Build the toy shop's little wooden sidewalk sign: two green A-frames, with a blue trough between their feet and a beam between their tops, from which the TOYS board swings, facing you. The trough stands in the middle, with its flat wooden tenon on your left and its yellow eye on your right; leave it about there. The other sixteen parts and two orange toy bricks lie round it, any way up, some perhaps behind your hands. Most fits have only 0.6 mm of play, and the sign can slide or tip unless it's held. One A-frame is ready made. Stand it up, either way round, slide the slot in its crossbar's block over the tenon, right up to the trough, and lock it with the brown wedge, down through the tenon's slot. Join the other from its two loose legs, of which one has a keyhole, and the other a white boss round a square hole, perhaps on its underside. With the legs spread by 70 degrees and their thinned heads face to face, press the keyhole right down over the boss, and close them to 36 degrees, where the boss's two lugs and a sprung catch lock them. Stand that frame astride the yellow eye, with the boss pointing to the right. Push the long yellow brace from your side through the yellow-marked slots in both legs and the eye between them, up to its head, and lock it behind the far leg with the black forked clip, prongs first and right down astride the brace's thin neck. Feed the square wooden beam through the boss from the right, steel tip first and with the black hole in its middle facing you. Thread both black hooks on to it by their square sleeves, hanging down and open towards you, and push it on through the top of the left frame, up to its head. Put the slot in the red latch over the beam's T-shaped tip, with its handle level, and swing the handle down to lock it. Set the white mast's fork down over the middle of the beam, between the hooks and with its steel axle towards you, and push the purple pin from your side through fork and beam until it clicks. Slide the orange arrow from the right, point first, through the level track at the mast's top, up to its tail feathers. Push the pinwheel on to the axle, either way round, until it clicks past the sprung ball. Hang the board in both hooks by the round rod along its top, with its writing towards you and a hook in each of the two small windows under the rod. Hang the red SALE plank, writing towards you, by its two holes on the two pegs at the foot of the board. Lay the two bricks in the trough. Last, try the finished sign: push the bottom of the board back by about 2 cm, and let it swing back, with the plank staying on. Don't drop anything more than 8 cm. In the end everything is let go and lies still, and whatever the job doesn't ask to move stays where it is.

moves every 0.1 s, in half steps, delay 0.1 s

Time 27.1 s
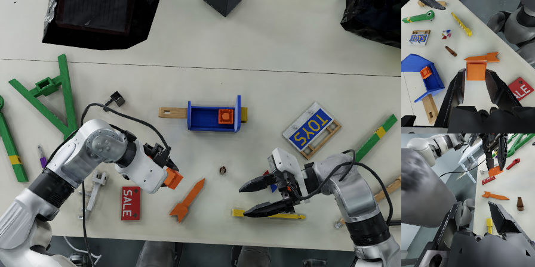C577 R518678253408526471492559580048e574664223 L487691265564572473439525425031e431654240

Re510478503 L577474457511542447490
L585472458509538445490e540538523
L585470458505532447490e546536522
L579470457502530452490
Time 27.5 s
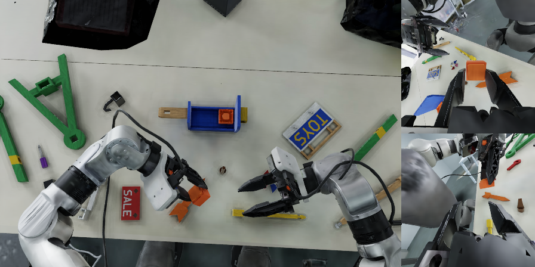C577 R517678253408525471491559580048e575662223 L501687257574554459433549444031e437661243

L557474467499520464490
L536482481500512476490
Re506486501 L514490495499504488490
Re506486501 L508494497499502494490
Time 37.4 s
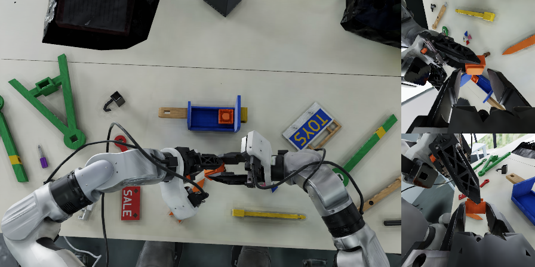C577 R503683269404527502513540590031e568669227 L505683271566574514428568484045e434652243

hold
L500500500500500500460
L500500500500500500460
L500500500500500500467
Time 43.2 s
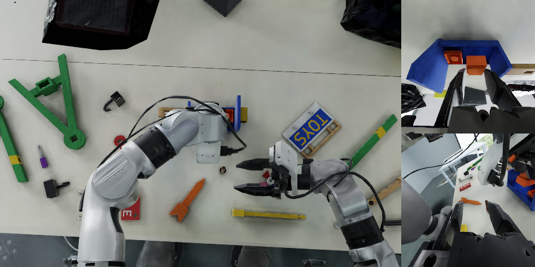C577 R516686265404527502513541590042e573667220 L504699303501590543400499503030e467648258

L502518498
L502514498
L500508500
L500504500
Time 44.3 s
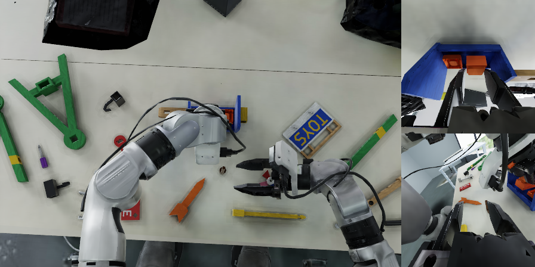C577 R516686265404527502513541590042e573667220 L504702303501590543400499503031e468649258

L500500500500500500514
hold
hold
hold
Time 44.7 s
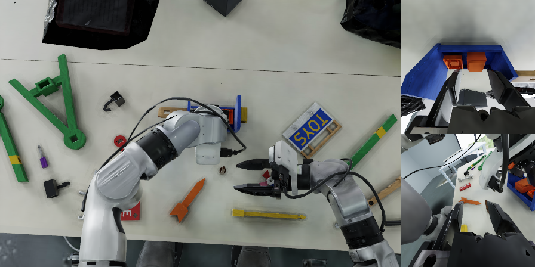C577 R516686265404527502513541590042e573667220 L504702303501590543400499503044e468649258

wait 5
L500480496
L499460492
L503444490
L509440487
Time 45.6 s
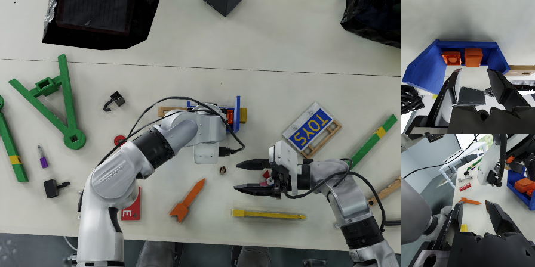C577 R516686265404527502513541590042e573667220 L503698303499590543400498502044e466647258

L511440485
L509440485
L491456489498500496489
L473472492496496498489
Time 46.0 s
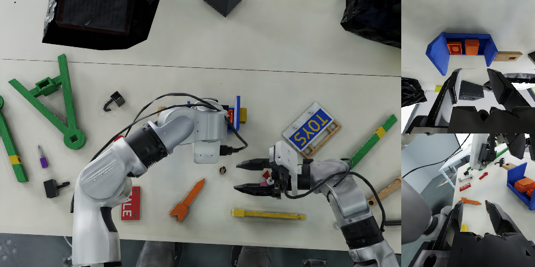C577 R516686265404527502513541590043e573667220 L502688301499590544400498501043e463643258

L436494498496486498492
L414512500494482499500
L392522499494474499500
L390526500494472499500
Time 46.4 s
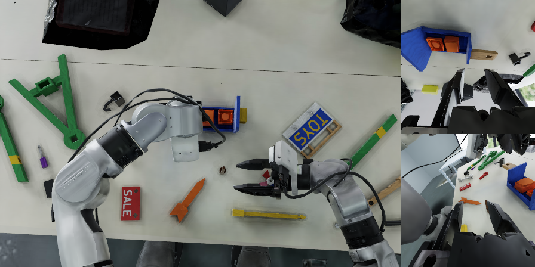C577 R516686265404527502513541590043e573667220 L488688302493591541400497491034e454642257

L394526499498468496500
L398524503501466494500
L394522505507464493500
L386520508510462495500
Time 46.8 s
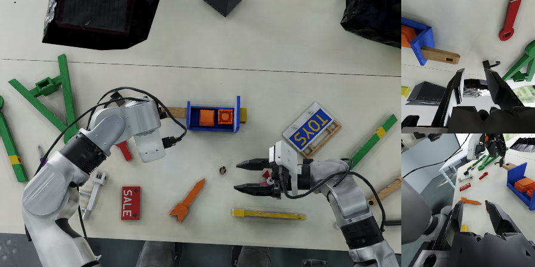C577 R516686265404527502513541590043e573667220 L467693302485592537405497470034e443644252

L378514503512462499500
L375510497514462501500
L367508492516460505500
L371508489516462505500
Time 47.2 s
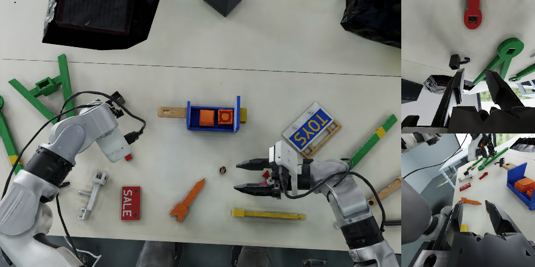C577 R516686265404527502513541590043e573667220 L443696301475589537415499447034e434644245

L379504495519462508500
L386504500519464510500
L416502503517472509500
L440500503511482507500
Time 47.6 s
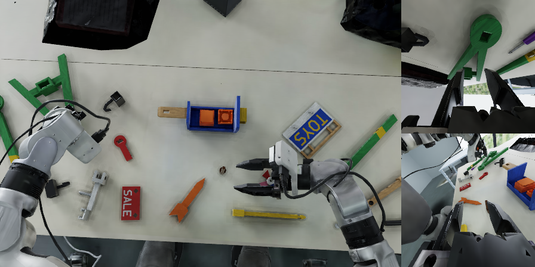C577 R516686265404527502513541590043e573667220 L423697299463584539428501430034e429644239

L470500501504490504500
L482502500
L492502499
L496502498
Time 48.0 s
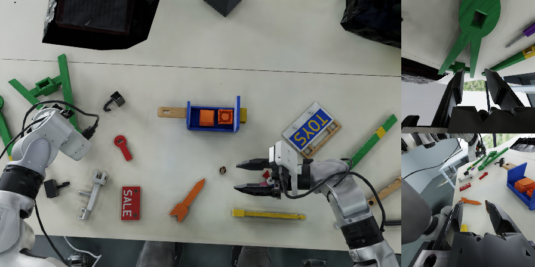C577 R516686265404527502513541590043e573667220 L418697300459582540433502426034e428644238

L498504498
L498504500
hold
hold
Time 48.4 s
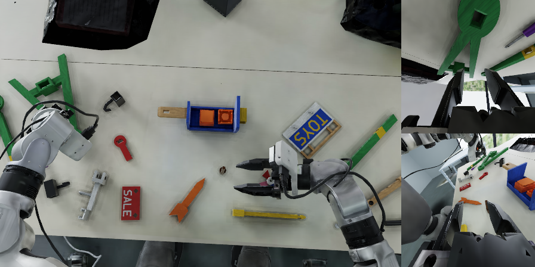C577 R516686265404527502513541590043e573667220 L418697300459582539433502426034e428644238

hold
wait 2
L498514504
L495526507
L491534509
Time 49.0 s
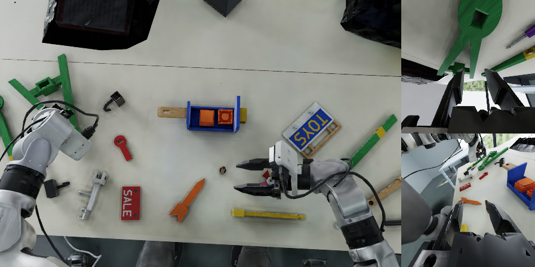C577 R516686265404527502513541590043e573667220 L418698300459582539433502426034e429645239

L486530505
L486526505
L490516501
L492514501
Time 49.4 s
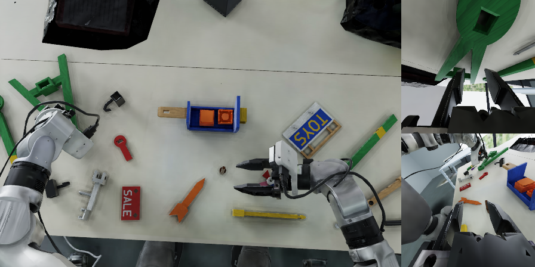C577 R516686265404527502513541590043e573667220 L416703302459582540433502426034e431648241

L492512501
L492516503
L492516503
L490518501
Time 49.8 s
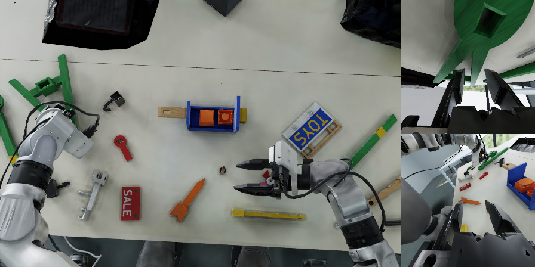C577 R516686265404527502513541590043e573667220 L416706303459582540433503426034e432649242

L492512499
L494506499
L496502498
hold
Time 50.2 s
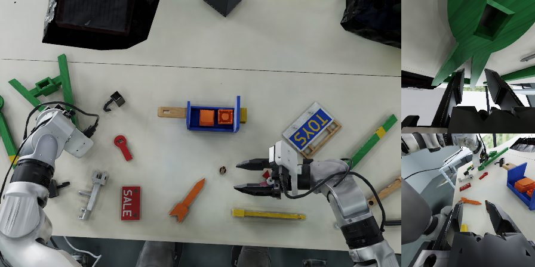C577 R516686265404527502513541590043e573667220 L415707303459582539433502426034e432650243

hold
hold
L500500500500502500465
L500500500502500500465
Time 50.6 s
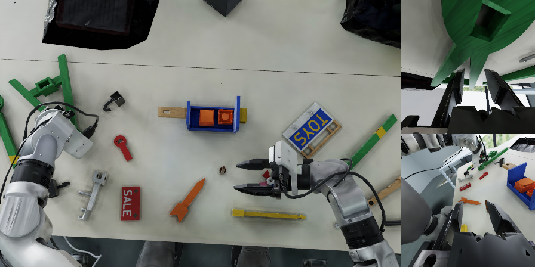C577 R516686265404527502513541590043e573667220 L415708303459582539433502426028e432650243

L500498500502500500479
L498498500500500502485
L498498500500500500484
L498498500500500500484
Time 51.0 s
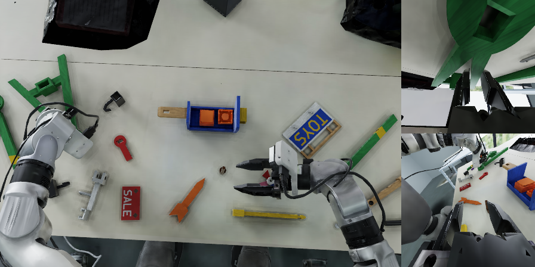C577 R516686265404527502513541590043e573667220 L415708303459582540433502426015e432650242

hold
hold
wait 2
L502474496
L505448493
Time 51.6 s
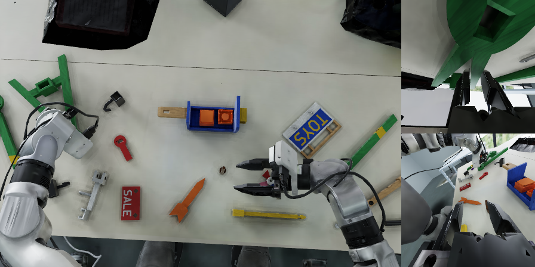C577 R516686265404527502513541590043e573667220 L415707302459582540433502426015e432649242

L535442489505498486490
L567458486508500471490
L604468475508498453490
L625472465507496443490
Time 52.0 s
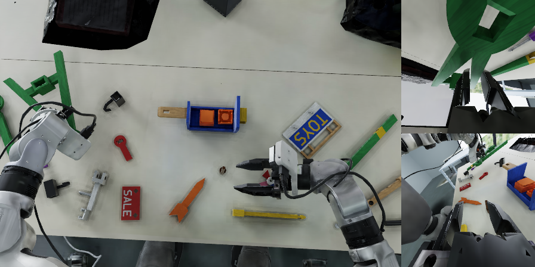C577 R516686265404527502513541590043e573667220 L419699300465584541434508425015e428644238

L645466461505496437490
L649462461501498438490
L649460461497500442490
L645462457493500444490
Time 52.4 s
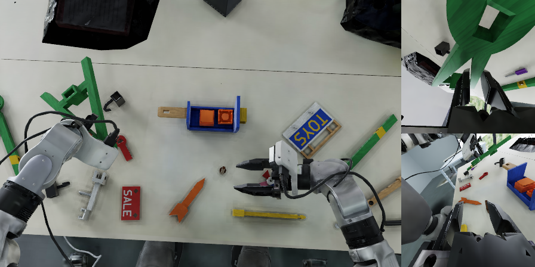C577 R516686265404527502513541590043e573667220 L440693293493591541443530424015e425641232

L637462458489500449490
L627462459486498453490
L629460457482500453490
L635458454480502452490
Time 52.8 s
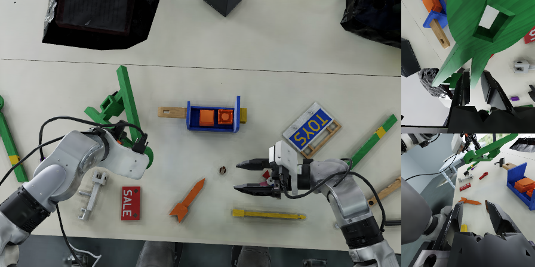C577 R516686265404527502513541590043e573667220 L462687286519592535454540421015e425640233

R497492510524504498489 L634454446474502450490
R496484520550508498489 L631452440469502448490
R494470529568510496493 L627446437463504449490e528534540
R495460533574510498500 L621442439459504449490e534538543
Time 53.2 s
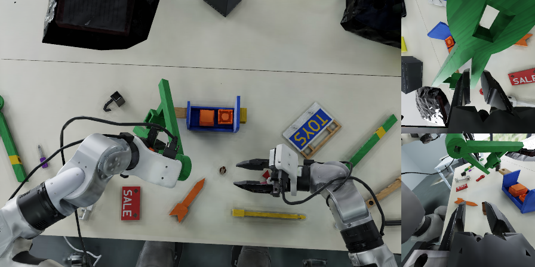C577 R516686267404527509517526595033e573668218 L485681277545587520465538414015e428643238

R493454531574510498500 L615432442457506450490
R492452529574510500500 L605428443454506454490
R492450527574510502500 L569448462469506469490
R492448525575508504500 L531474483485502485490
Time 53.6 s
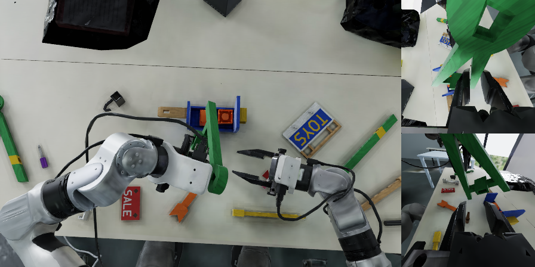C577 R515679272406521526523485596032e572671215 L504671267567574497470524408015e435648245

R494448521575510505500 L506492497
R496450520573510506500 L506492497
R496458518569510504500 L506492497
R498466518562508503500e465528515 L506492497
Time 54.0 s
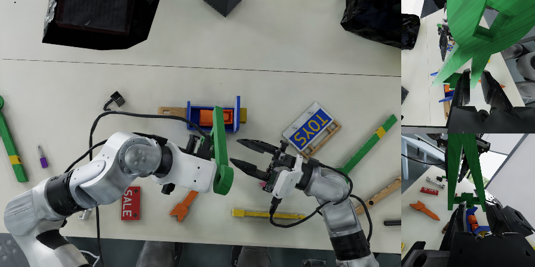C577 R514671275407503537530447579032e569675215 L506669266569572495471521407015e436649247

R499478512544506500500 L504494498
R499486506528504500500 L504498498
R500494502514502497500 L502498500
R496496500506500499500
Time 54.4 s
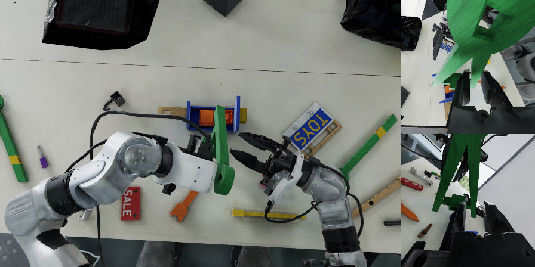C577 R514668277409493540533430563032e565678217 L506668266570571495471522407015e436649247

R496498498
R496498498
R496498498
R496498498
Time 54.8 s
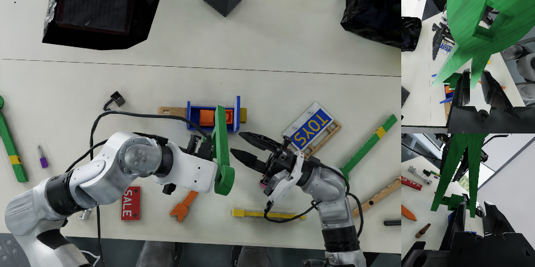C577 R514668277409493540533429562032e564678217 L506668266570571495471522407015e436649247

R496498498
R496498498
hold
hold
hold
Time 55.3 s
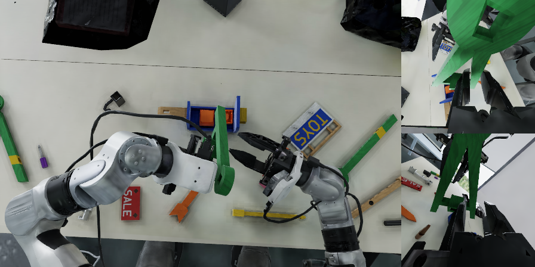C577 R513667277409492540533428562032e564678217 L506668266570571494471522407015e437649247

hold
R486502505
R473502510
R465502513
R469502513
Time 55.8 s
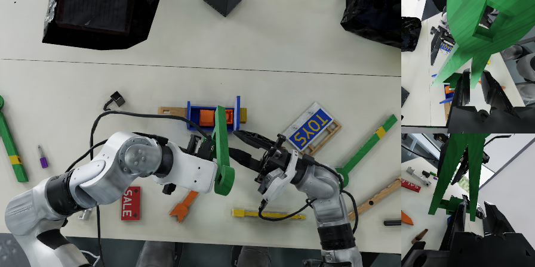C577 R510667278409492540533428562032e563679218 L506668266570571494471522407015e437649247

R473502510
R484502505
R486502505
R486500505
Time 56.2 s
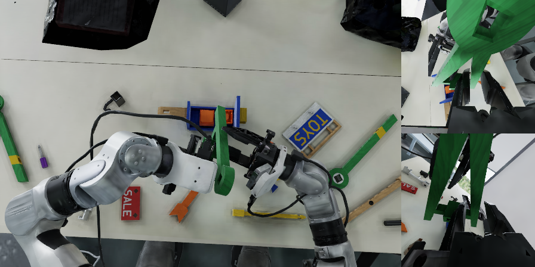C577 R506667280409492540533429562032e561679221 L506668266570571494471522407015e437649247

R485498507
R485500507
R485500507
R488502505
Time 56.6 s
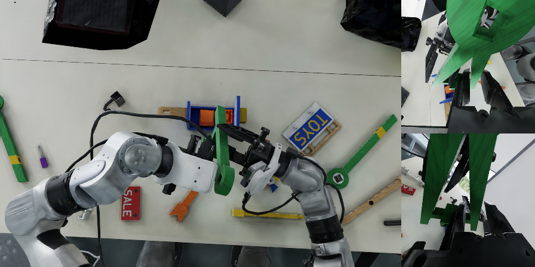C577 R504667281409492540533428561032e560680222 L506668266570571494471522407015e437649247

R494502505
R498504502
hold
hold
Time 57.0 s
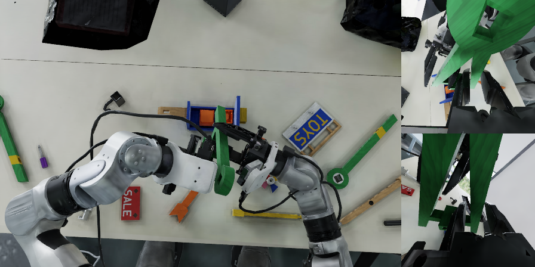C577 R502667282409492540533428562032e559680222 L506668266570571494471522407015e437649247

hold
R500502500500500500468
R500500500500500500468
R500500500500500500482
R500500500500500498485
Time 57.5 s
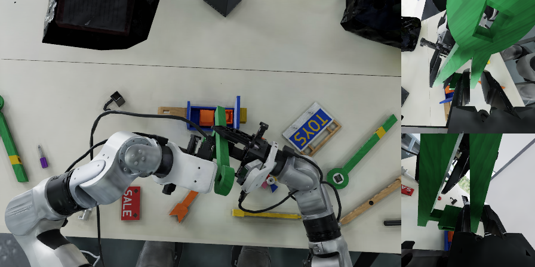C577 R502667282409492540533428561016e559680222 L506668265570571494471521407015e437649247

R500500500500500498485
R500500500500500500485
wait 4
L500500500500500500514
L500500500500500500512
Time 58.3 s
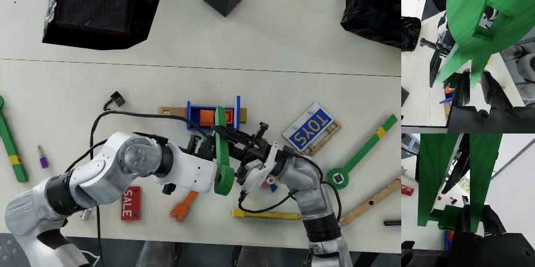C577 R502667282409493540533428562016e559680222 L506668266570571494471522407016e437649247

L500500500500498500510
hold
hold
hold
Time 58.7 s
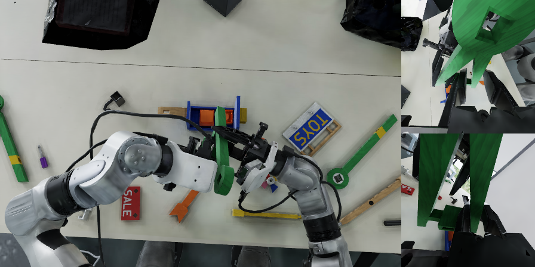C577 R502667282409493540532428562016e559680222 L506668266571571495472522407025e436649247

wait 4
L474494504
L451486510
L433478514
L433472518504502498500
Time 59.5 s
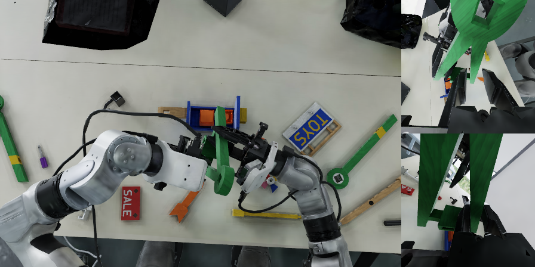C577 R502667282409493540533428562016e559680222 L501667267570571495472521406025e433648244

L452482524524506502505
L471492533545510506505
R509512511478510504490 L483500534559514513500
R516522523457520508490 L487502533566516516500
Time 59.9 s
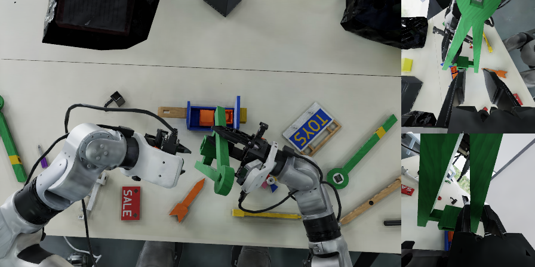C577 R503667282409493541534429562016e559680222 L493665271569572503468534412029e429646239

R506530548442530507490 L490500525566520518500
R492530567440534503490 L492500523564524518500
R469536583445536487490 L493500517562528521500
R454540588447538472490 L495500512560530523500
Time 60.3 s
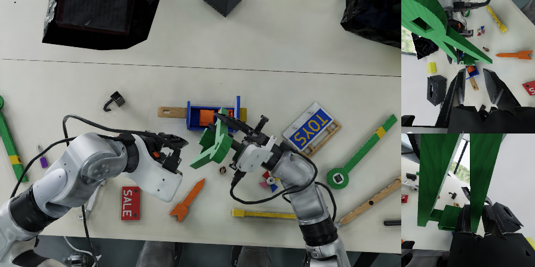C577 R502671291418504556548452574016e558680223 L492664275564574523455560434029e427645237

R467534559466526475490 L497502506558532525500
R490532527482514483490 L498504504557534527500
R509522507495506492490 L498506502553534530500
R504506504 L500508502551536530500
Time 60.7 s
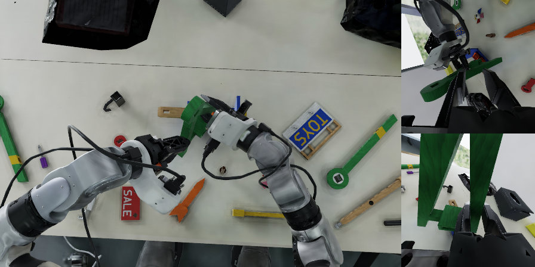C577 R497675300427524564553462576016e553677232 L492664276560571537436570468029e426644235

L500508502551536532500
L500506504549538532500
L500508504549538534500
L501510506547538536500
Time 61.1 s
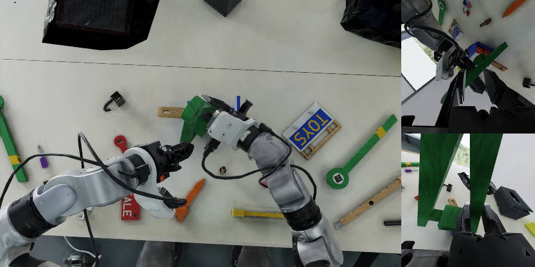C577 R497675300427524564553461575016e553677232 L493664276557568545422562505029e427644236

L499512508546536538500
L499512512544536538500
L493514517542534543500
L488516521542532544500
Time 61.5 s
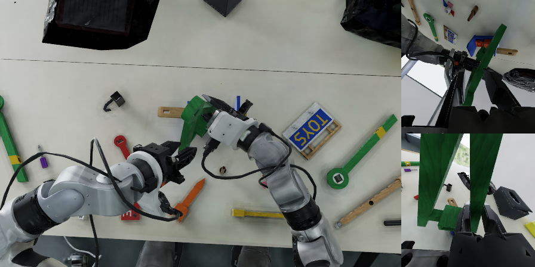C577 R497675301427524564553461575016e553677232 L494664277554566552416538539029e428643238

L482514528540526543500
L481514530536522541500
L484510523525514532500
L487508517516506521500
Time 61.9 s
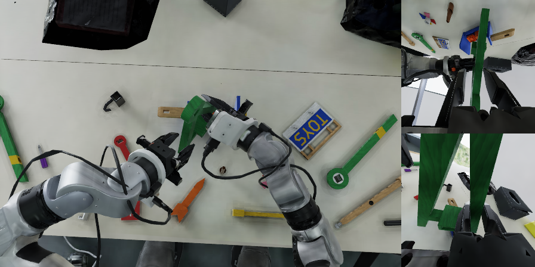C577 R497675301427524564553461575016e553677232 L493666280548565559419507559029e430643241

L491506511507502511500
L495504507
L496502504
L496502504
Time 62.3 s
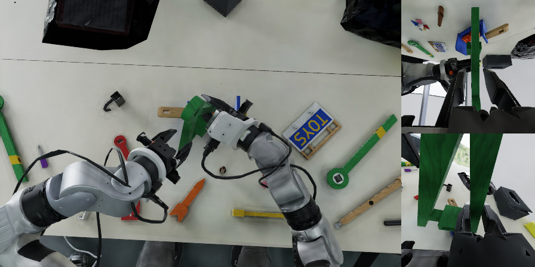C577 R497675301427524564553461575016e553677232 L492667281546565561421499561029e431643241

L498502504
hold
hold
hold
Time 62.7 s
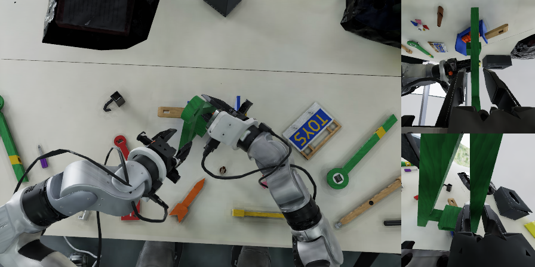C577 R497675301427524564553461575016e553677232 L492667282545565560421499561029e431643242

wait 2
L505510510498498500500
L510520517
L514524523
L510522523498498502500
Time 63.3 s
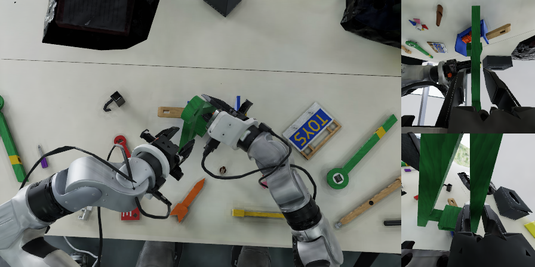C577 R497675301427524564553461575016e553677232 L493669283545566560420499561029e432644243

L510522519
L505514512
L505510508
L505508508
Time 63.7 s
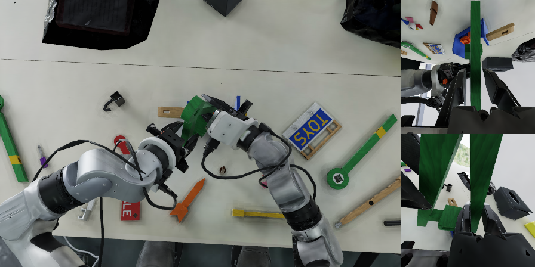C577 R497675301427524564553461575016e553677232 L495672286544567560420499560029e435646246

L509510509
L507512509
L509512509
L505510506
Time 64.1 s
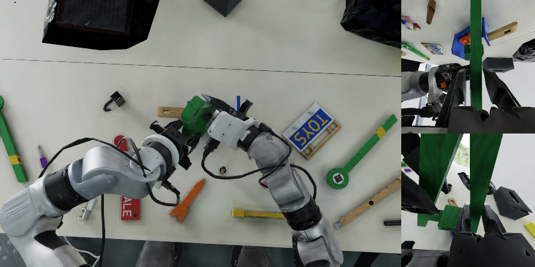C577 R497675301427524564553461575016e553677232 L496673288544567560420499560029e436647246

L502506502
hold
hold
hold
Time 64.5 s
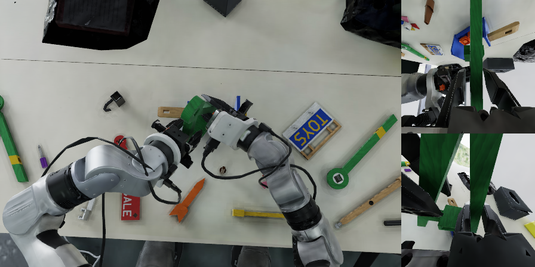C577 R497675301427524564553461575016e553677232 L497674289544567560420498560029e436648247

L502500500500500498470
L500500500500500498470
L500500500500500498482
L500500500500500500484
